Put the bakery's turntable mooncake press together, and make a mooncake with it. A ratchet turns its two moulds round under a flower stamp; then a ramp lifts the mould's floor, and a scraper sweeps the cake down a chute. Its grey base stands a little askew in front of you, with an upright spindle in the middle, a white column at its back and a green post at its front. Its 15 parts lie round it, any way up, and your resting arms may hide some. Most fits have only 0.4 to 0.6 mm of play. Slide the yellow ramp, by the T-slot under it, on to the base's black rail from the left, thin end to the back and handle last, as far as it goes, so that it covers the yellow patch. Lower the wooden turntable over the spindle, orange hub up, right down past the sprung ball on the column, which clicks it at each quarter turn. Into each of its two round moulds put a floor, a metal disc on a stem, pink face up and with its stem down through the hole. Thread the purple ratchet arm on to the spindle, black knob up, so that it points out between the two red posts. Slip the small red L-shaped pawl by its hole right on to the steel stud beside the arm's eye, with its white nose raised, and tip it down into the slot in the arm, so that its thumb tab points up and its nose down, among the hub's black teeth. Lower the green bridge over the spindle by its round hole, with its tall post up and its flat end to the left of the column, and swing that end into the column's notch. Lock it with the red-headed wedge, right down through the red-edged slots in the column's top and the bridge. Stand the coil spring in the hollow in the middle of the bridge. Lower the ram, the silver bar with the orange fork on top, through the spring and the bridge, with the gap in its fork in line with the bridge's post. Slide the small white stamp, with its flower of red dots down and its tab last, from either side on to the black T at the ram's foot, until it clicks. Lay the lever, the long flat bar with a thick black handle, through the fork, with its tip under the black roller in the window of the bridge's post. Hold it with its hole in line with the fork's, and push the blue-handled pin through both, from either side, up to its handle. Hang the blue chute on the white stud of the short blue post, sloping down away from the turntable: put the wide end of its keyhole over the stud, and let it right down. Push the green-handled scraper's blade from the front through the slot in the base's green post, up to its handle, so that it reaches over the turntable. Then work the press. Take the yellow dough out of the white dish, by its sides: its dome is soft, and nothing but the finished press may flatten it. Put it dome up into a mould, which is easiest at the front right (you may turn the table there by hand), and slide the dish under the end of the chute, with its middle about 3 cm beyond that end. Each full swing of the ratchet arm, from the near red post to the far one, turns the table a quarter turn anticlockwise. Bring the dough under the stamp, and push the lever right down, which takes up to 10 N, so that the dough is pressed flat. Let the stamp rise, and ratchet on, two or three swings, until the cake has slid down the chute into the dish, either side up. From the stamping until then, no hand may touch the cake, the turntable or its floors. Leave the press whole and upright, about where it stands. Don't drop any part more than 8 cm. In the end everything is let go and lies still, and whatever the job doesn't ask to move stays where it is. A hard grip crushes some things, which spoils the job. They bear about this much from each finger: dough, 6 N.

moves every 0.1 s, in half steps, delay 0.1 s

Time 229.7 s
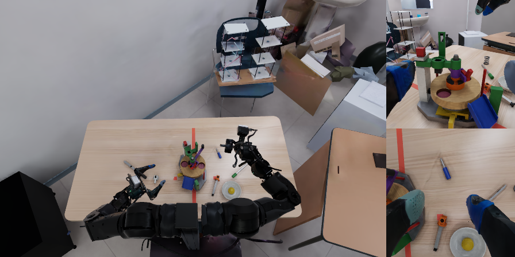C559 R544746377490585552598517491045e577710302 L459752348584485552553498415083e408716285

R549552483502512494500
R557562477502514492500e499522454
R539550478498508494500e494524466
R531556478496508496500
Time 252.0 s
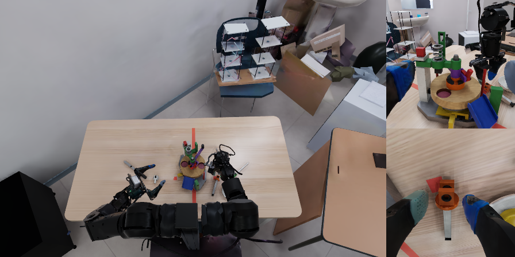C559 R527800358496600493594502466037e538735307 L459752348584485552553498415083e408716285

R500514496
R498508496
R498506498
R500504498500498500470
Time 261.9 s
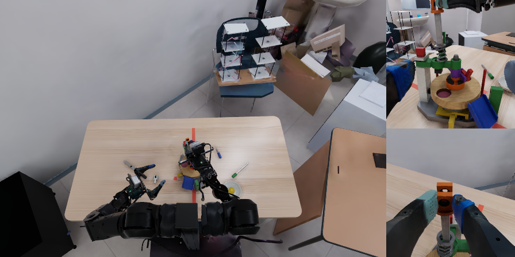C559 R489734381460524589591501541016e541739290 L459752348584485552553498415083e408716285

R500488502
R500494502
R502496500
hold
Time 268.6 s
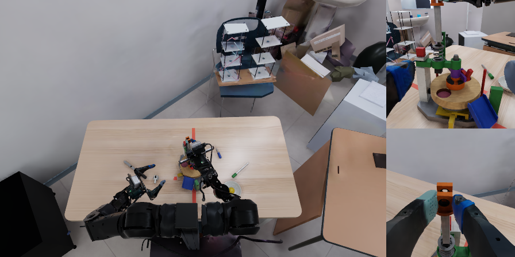C559 R489731381460518590591500541016e544738291 L459752348584485552553498415083e408716285

R498496502
hold
hold
R498506500
R498512500
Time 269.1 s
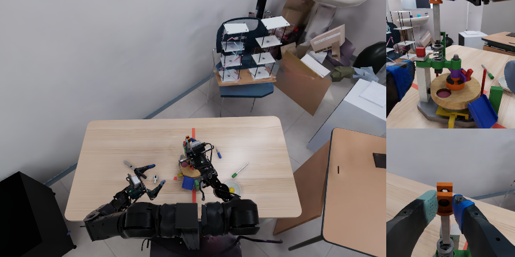C559 R489730382460517590591500541016e543738291 L459752348584485552553498415083e408716285

R496516498
R496518496
R496520496
R498522496
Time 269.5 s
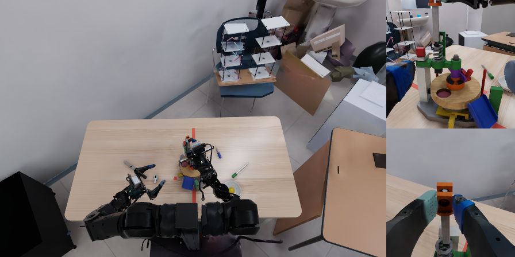C559 R489731382460515591592499540016e543738291 L459752348584485552553498415083e408716285

R498526496
R496532494492498500490
R498534494492498500490
R498534494492498500490
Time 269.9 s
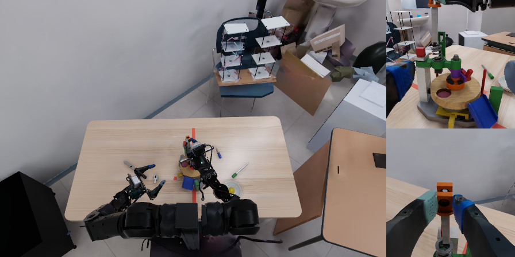C559 R489732382460512591592499540016e543738291 L459752348584485552553498415083e408716285

R498538494490500497490
R498538494490500497490
R496540492490498497490
R496542492490498497490
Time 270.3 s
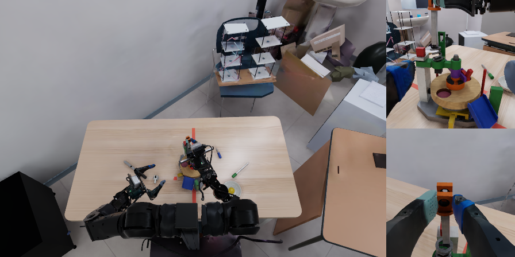C559 R489733383460512591592499540016e543738291 L459752348584485552553498415083e408716285

R496542492490498497490
R496544492488498497490
R497548490488498497490
R497548490488498497490
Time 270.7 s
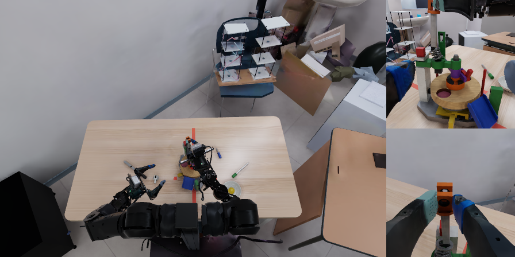C559 R489735383460510591592498540016e543738290 L459752348584485552553498415083e408716285

R497550488486498497490
R500500500500500500490
R500500500
R500510498
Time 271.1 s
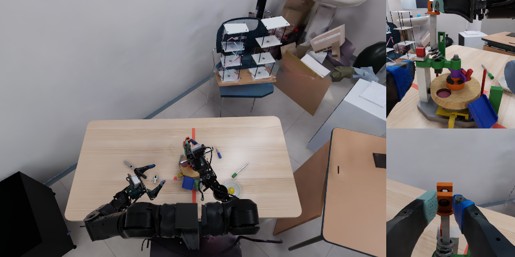C559 R489734383460508591591498540016e542738290 L459752348584485552553498415083e408716285

R500520498492500498490
R500522498492500498490
R502512496492500498490
R502504496490500495490
R502492492484500495490
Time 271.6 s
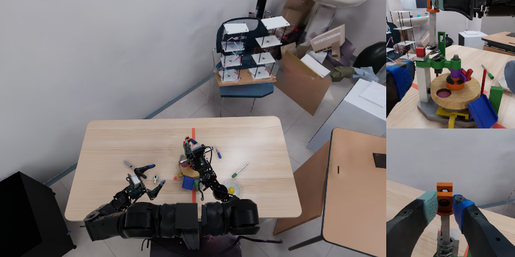C559 R488734383460510591591499541016e542738290 L459752348584485552553498415083e408716285

R503484488480500495490
R502482492490500497490
R500478500
R500492502
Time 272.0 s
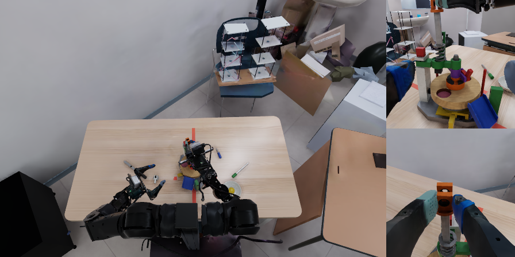C559 R489734381460522589591500541016e543738291 L459752348584485552553498415083e408716285

R500492500
R500492500
R500492502
R502496502
R502496500
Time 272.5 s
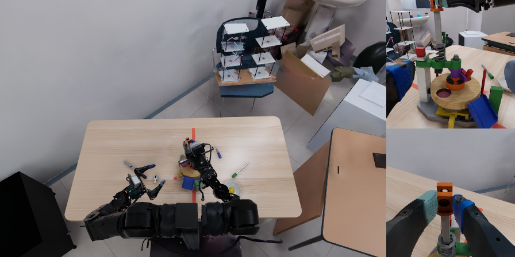C559 R489734381460521589591500541016e543738291 L459752348584485552553498415083e408716285

hold
hold
hold
hold
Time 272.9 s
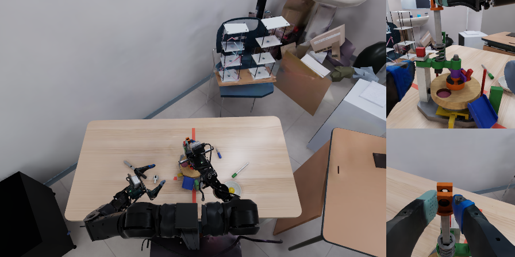C559 R489733381460521589591500541016e543738291 L459752348584485552553498415083e408716285

R498492500504498502490
R498482500508498504490
R498488500
hold
hold
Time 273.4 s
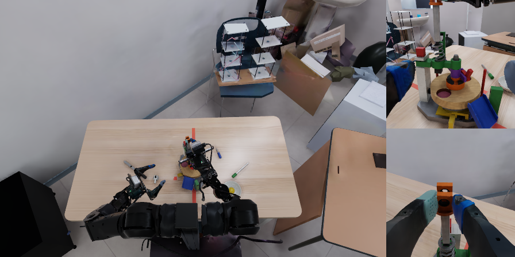C559 R489731381459517590591500541016e543738291 L459752348584485552553498415083e408716285

hold
R500508498
R500514498
R500518498
R500522498
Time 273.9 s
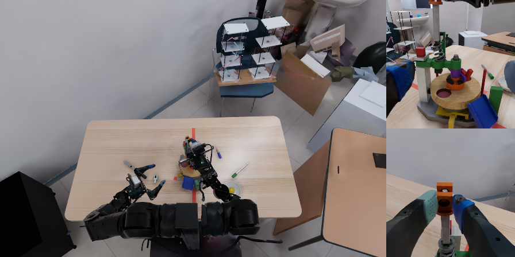C559 R489731381459515590591500541016e543738291 L459752348584485552553498415083e408716285

R498520498
R498522498
R498520498
R498524498
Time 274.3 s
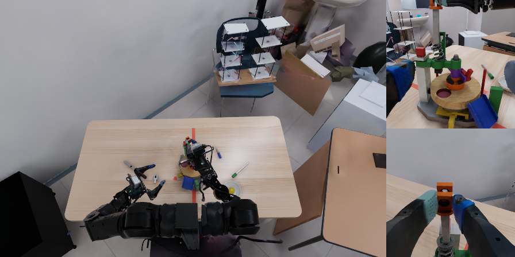C559 R489733382460514590591500541016e543738290 L459752348584485552553498415083e408716285

R498530496494500500490
R498532496492500500490
R498536496490498497490
R498536496492498498490
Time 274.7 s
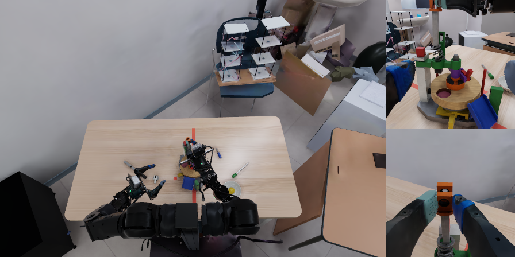C559 R489734382459512591591500541016e543738290 L459752348584485552553498415083e408716285

R500500500500500500490
R500500500
R500506500
R500516500
